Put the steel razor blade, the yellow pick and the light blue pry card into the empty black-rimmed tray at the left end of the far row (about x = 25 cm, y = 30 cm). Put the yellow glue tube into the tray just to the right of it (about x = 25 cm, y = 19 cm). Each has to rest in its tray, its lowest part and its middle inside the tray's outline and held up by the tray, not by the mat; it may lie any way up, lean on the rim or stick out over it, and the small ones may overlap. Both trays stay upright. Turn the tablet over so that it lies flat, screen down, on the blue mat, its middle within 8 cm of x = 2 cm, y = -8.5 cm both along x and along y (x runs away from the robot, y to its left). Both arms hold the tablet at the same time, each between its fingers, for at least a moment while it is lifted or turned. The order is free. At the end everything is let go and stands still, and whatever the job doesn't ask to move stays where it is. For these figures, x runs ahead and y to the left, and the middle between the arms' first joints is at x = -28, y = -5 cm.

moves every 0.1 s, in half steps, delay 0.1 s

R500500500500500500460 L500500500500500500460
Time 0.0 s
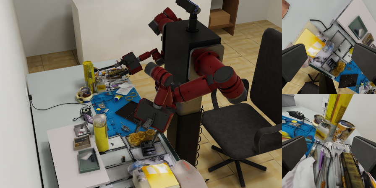C534 R458786744412535468457471585078e584757790 L501744529469594487415478549078e529734572

R500500500500500500460 L500500500500500500460
R500500500500500500473 L500500500500500500460
R500500500500500500491 L500500500500500500475
L500500500500500500490
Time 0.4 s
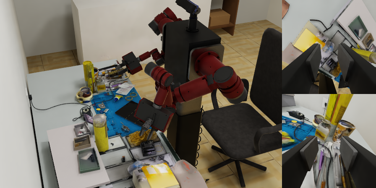C534 R458786744412535468457471585037e584757790 L501744529469594487415478549025e529734572

hold
hold
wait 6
R495496496497500501500e496504499
R486488480487502500500e484516496
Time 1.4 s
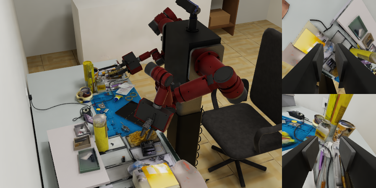C534 R457786744412535468457471585035e583758790 L501744529469594487415478549019e529734572

R474476461475504498500e468532495
R463462442467504499500e452544491
R457448425456504497500e437552486
R453436411450502497500e421558482
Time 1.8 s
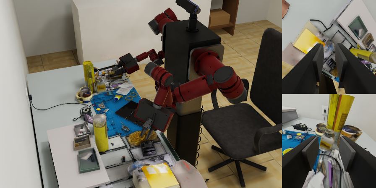C534 R450780732412529463460496592035e573766788 L501744529469594487415478549019e529734572

R455424401446498496500e407558480
R461418395447496494500e396554476
R467410390448494492500e385548471
R477408392450490491500e379538469
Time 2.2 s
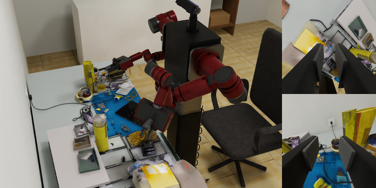C534 R443766713414519453460532586035e555776784 L501744529469594487415478549019e529734572

R487404393453488489500e378526467
R496412403458488487500e380514468
R504418412465488490500e386504470
R508428424472488490500e393494472
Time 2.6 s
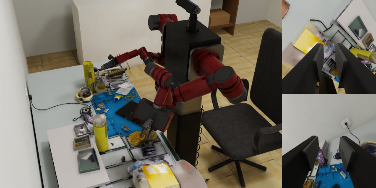C534 R441748691419510442460564566035e530781777 L501744529469594487415478549019e529734572

R510438436476490491500e405488474
R510448448481492493500e419484477
R508462460487494493500e435482481
R506472472491496495500e452486487
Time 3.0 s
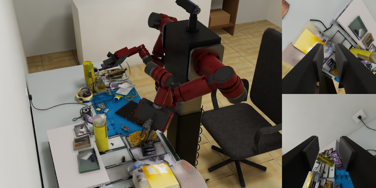C534 R443736677424506435463578551035e510778772 L501744529469594487415478549019e529734572

R504482484494498498500e473490492
R501492496e490496499
hold
hold
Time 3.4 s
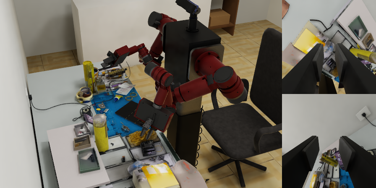C534 R444733675425506434463579549035e505777770 L501744529469594487415478549019e529734572

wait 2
R494504500501502498500e499500497
R477516498499506491500e495498490
R456530497496512482500e488498479
R437544499492518474500e484496469
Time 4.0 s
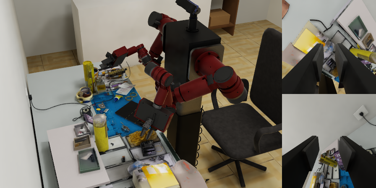C534 R439738675422511438472582550035e504776767 L501744529469594487415478549019e529734572

R423554500489522466500e480492461
R416566504488526457500e475488451
R413574505485532452500e472484441
R420582503484536450500e470480434
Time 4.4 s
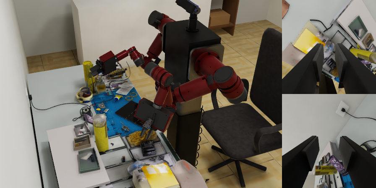C534 R423751676418529451505589545035e500774759 L501744529469594487415478549019e529734572

R434588502482540445500e471474432
R451592501481542440500e471470428
R472592494482542438500e475466427
R496592488484542439500e477462428
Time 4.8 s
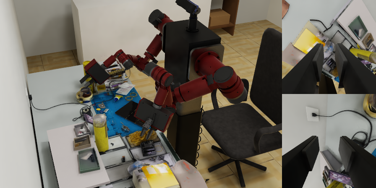C534 R409776678429565473562576519035e493768743 L501744529469594487415478549019e529734572

R521586482487542440500e481458429
R544578478490540439500e484456431
R561566473496536441500e489454436
R574556471500534447500e492454440
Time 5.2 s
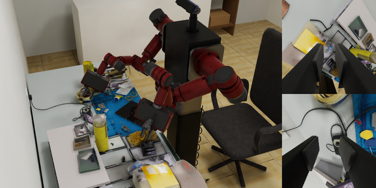C534 R416793675455588485589544492035e490760730 L501744529469594487415478549019e529734572

R582542472502530452500e497460448
R585530477507526458500e499462455
R579518482508520465500e501466462
R567512486508514471500e503472469
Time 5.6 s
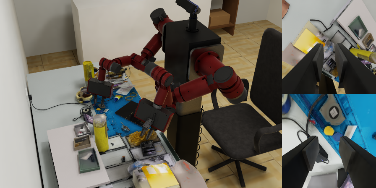C534 R437803670490599497595508470035e489751719 L501744529469594487415478549019e529734572

R548506490507510479500e502480477
R528502493504506489500e502488488
R510500497e501498496
hold
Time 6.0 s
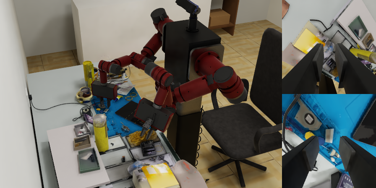C534 R443804669500600500594500465035e490748715 L501744529469594487415478549019e529734572

hold
hold
hold
R500500500500500500465
R500500500500500500465
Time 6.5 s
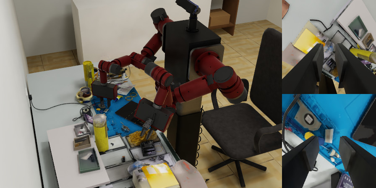C534 R443804669500600500594500465026e490748715 L501744529469594487415478549019e529734572

R500500500500500500483
hold
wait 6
R500516500500504500500e504506501
R500550500500514500500e509514505
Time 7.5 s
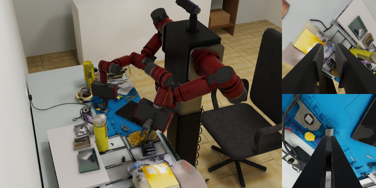C534 R443804669500600500593500464000e490748715 L501744529469594487415478549019e529734572

R503556503500516500500e509516505
R502526505500508500500e505510504
R501506503
hold
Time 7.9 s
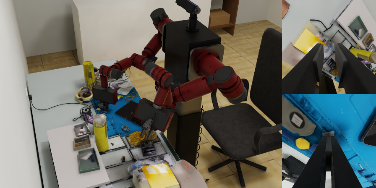C534 R443812669500600500590500457000e491750716 L501744529469594487415478549019e529734572

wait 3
R500502500
hold
R500502500
R500504500
hold
R500502500
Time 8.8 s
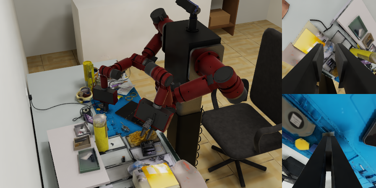C534 R443813669500600499590500457000e491751716 L501744529469594487415478549019e529734572

R500504500e491496507
Re490496509
R496504505
hold
R503504499
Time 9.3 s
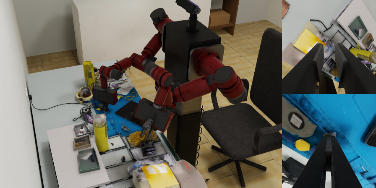C534 R443813669500600500590500457000e490751717 L501744529469594487415478549019e529734572

R503504499
R503504499
R501504498
R500500500
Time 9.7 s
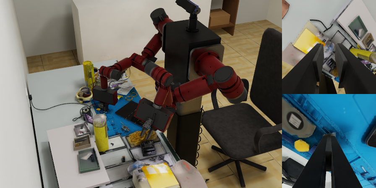C534 R443813669500600500590500457000e490751717 L501744529469594487415478549019e529734572

R500500500
hold
R503500499
hold
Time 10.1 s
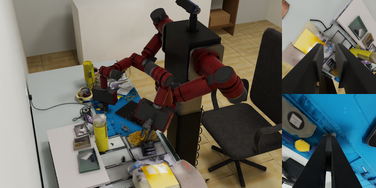C534 R443813669500600500590500457000e490750717 L501744529469594487415478549019e529734572

hold
R500502500
R500504500
hold
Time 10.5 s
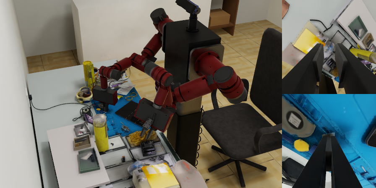C534 R443814669500600499590500457000e490750718 L501744529469594487415478549019e529734572

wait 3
R502500501
R502498501
R506500500
R511504500
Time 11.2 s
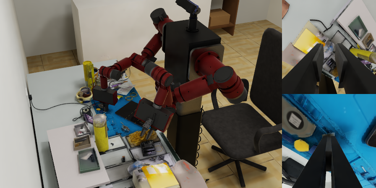C534 R443813669500600499590500457000e491751718 L501744529469594487415478549019e529734572

R515506501497500501500
R516508502
R515508501
R500500500
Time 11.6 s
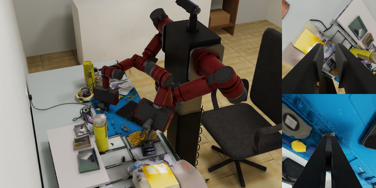C534 R444813669498600498590501457000e492753719 L501744529469594487415478549019e529734572

R500500500500500500500
R496492499
R490496499
R490500499
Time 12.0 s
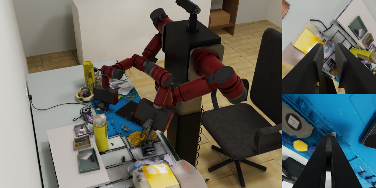C534 R444813669498600498590501457000e492753718 L501744529469594487415478549019e529734572

hold
hold
R503502499
R503502499
R500502500
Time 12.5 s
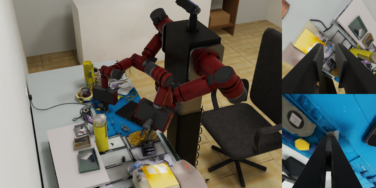C534 R443813669498600498590501457000e491752718 L501744529469594487415478549019e529734572

R500504500
hold
hold
R500500500
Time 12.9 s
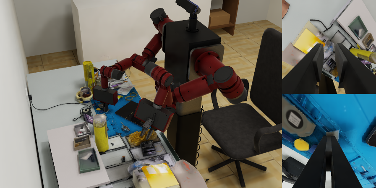C534 R443813669498600498590501457000e491752718 L501744529469594487415478549019e529734572

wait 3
R508500501
R516500502
R516500502
R515500501
R513502500
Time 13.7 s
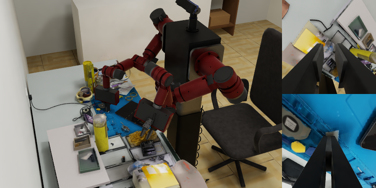C534 R446813670498600498590501457000e493754719 L501744529469594487415478549019e529734572

R506502500
hold
R500490500
R500480500
